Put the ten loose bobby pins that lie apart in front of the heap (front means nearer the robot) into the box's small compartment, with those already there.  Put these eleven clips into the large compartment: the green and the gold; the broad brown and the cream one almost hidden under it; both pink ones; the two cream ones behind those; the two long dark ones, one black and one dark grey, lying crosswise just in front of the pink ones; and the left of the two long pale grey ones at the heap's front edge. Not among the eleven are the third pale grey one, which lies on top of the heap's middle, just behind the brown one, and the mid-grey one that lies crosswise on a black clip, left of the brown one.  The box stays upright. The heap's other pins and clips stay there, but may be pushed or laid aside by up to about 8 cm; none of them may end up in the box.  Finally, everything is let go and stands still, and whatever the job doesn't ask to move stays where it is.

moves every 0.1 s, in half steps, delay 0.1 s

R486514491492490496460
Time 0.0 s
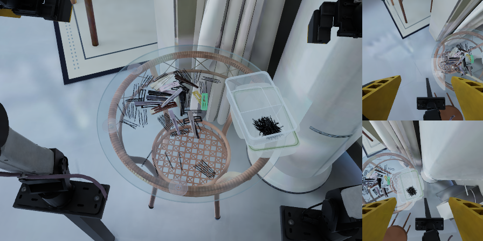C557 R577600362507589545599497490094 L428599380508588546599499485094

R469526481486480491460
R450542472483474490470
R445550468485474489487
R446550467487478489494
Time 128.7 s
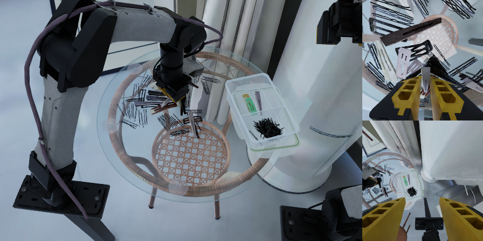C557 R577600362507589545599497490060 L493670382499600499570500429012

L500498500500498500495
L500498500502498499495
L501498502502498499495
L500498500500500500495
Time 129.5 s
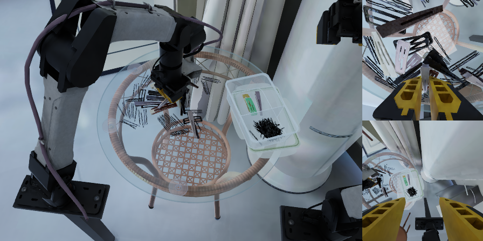C557 R577600362507589545599497490060 L492668380495600495571500429009

L540420521511500492500
L544434513510500493500
L535456507507500492500
L528474504505500494500
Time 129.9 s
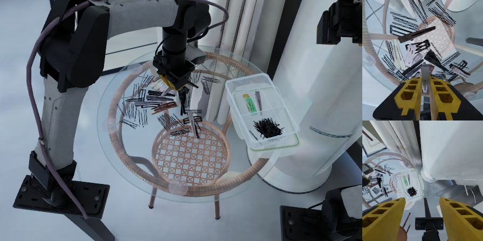C557 R577600362507589545599497490060 L495658383497600497571500430009

L518488501
L518488501
L518486501
L518486501504502495500
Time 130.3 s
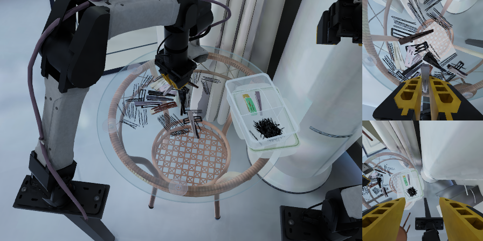C557 R577600362507589545599497490060 L496658383497600498572500430009

L518486501504502495500
L518486501504502495500
L518486501504502495500
L518486501504502495500
L516486501
L510490500
L506494501
L503494500
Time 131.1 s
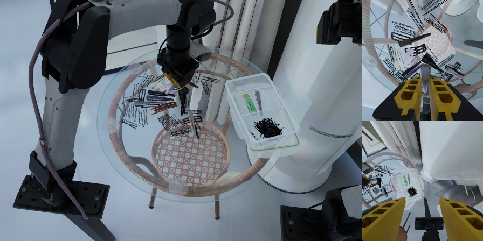C557 R577600362507589545599497490060 L497656383498600499571501430009

L503494500
L503494500
L503494500
L503494500
L503496500
L503496500
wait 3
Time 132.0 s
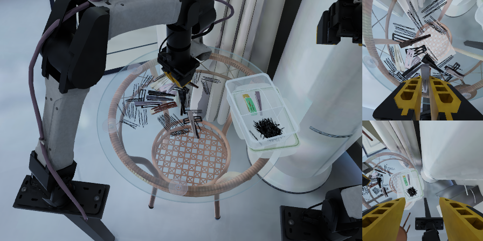C557 R577600362507589545599497490060 L498656383499600500571501430009

hold
L519504499500486500500
L538510497500472500500
L554532495500464500500
L552550494497462502500
L544554495497464502500
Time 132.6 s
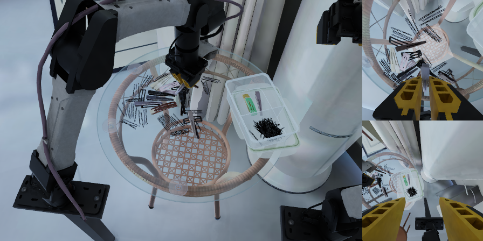C557 R577600362507589545599497490060 L504658383499600500578501438009

L528550502498470501500
L514542502500474500500
L507538502500480500500
L500538497498484501500
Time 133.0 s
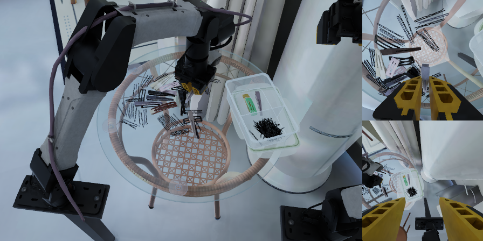C557 R577600362507589545599497490060 L509664383499600500586501450009

L493544490496488505500
L488540487495492506500
L487542485493496508500
L488542487495498506500
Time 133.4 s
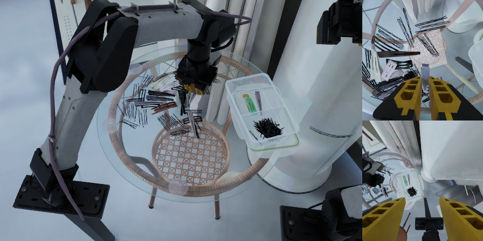C557 R577600362507589545599497490060 L510666384501600502589500455009

L486544488495500506500
L484546485493500508500
L485540486493500508500
L485534486495500506500
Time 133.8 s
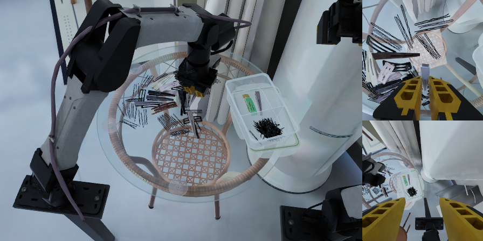C557 R577600362507589545599497490060 L510669384501600502589500455009

L486530488495500506500
L486526488495500506500
L486524488494500505500
L486526488494500505500
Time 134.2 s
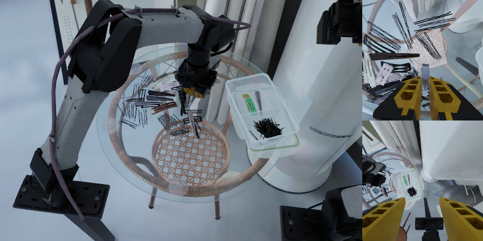C557 R577600362507589545599497490060 L510670384501600502589500455009

L488524487495500506500
L486526488495500506500
L486526488495500506500
L486524488495500506500
L486524488494500505500
L488526487494500505500
L486524488495500506500
L486524488495500506500
L486526488495500506500
L486524488495500506500
L486526488494500505500
L486524488494500505500
L486524488495500506500
L486526488495500506500
L486526488495500506500
L486524488495500506500
L486524488495500506500
L486524488494500505500
L486524488495500506500
L486524488495500506500
L484530485495500506500
L481534481495500506500
L481534481495500506500
L484526485495500504500
L486520488
L486518488
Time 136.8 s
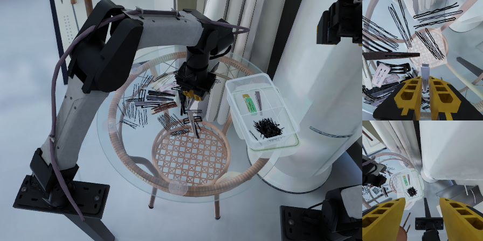C557 R577600362507589545599497490060 L510672383500600501590501456009

L487516489
L491510491
L494504495
L494504495
L495504496
L497504500
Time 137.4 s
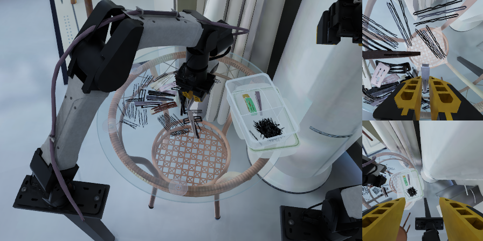C557 R577600362507589545599497490060 L509672383499600500590501456009

L497504500
L499504498
L497504500
L497504500
L497504500
L497504500
L497504500
L499504498
L497504500
L497504500
L497504500
L497504500
L497504500
L497504500
L497504500
L499504498
L499504498
L499504498
L497504500
L497504500
L499504498
L499504498
L499504498498500501514
L497504500498500501509
L499504498
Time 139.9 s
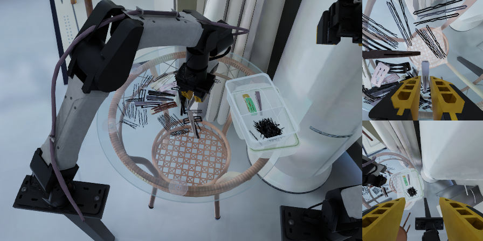C557 R577600362507589545599497490060 L509672383499600500590501456017

hold
hold
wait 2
L501464502502500499500
L504428505
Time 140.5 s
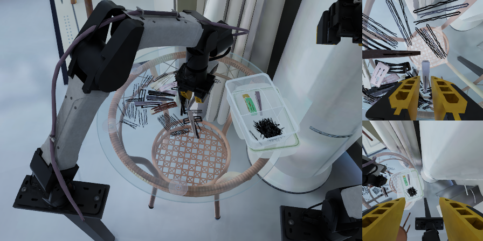C557 R577600362507589545599497490060 L509672382498600499590501456018

L503394508507510492500
L503376510512520489500
L479384495512534489500
L467386492515544484500
